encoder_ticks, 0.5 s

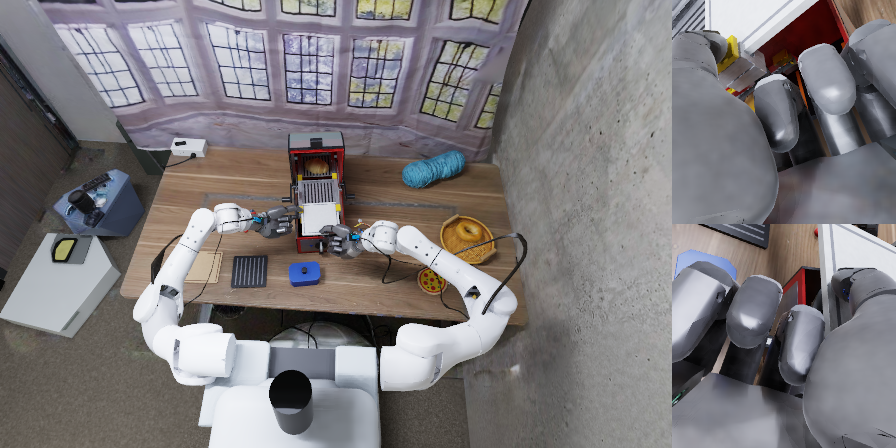R joints -6 -62 -62 -121 143 -24 -51, 494 3 208, 26 96 -11, 12 8 99, 3, tips -37 -159 229, -38 -168 231, -15 -137 142, 7 -135 145, 23 -142 130. L joints 29 47 24 -99 -123 55 47, 567 77 206, 29 -96 0, 0 0 -100, 24, tips -36 147 230, -36 184 231, -12 139 145, 10 140 147, 28 145 133. Camera -161 -49 1350, 52 0 -86, 4 -100 2
1983,1342,1339,672,3677,1776,1470,3,-37,-159,229,-38,-168,231,-15,-137,142,7,-135,145,23,-142,130,2378,2582,2324,924,648,2671,2584,24,-36,147,230,-36,184,231,-12,139,145,10,140,147,28,145,133

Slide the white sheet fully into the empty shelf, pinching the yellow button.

2063,1410,1281,801,3674,1732,1495,0,-37,-159,230,-38,-168,231,-15,-137,142,7,-135,145,23,-142,130,2378,2582,2324,924,648,2671,2584,0,-36,147,230,-36,183,231,-12,139,145,10,140,147,28,145,133
